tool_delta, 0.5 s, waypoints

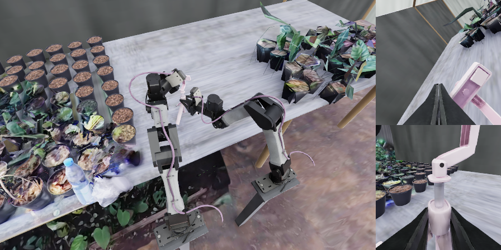R -24 744 744, -83 1 55, 55 -1 83, 27. L -49 595 772, 54 -4 84, 63 68 -37, 0. Camera 1821, 0 79 61, 100 0 0

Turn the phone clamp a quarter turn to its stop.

R508499500500504500473 L480535499497498496500
